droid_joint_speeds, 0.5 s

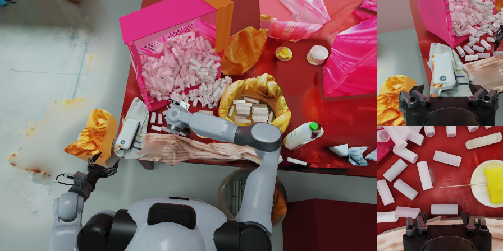R joints -164 -77 110 83 161 -2 71, 473 39 37, 13 -3 -99, -23 -97 0, 66. L joints 121 -71 -72 -136 -26 30 29, 293 341 145, 78 -20 -60, -26 -97 -2, 90. Camera 59 -27 1273, 34 2 -94, 8 -100 1

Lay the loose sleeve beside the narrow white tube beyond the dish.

[-0.03, -0.02, -0.02, -0.05, -0.03, -0.01, -0.04, 0.27, 0.00, 0.00, 0.00, 0.00, 0.00, 0.00, 0.00, 0.00]
